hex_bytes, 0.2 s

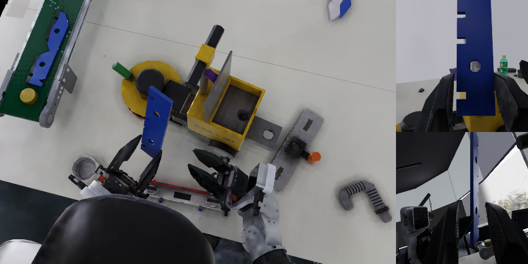R -3 561 116, -67 -64 38, 25 29 92, 23. L -80 567 138, 57 -33 75, 80 2 -60, 36. Camera 761, 0 96 28, 100 0 0

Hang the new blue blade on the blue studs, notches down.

80380A7F67F1805809BA98017F57F380D7EB802C1B
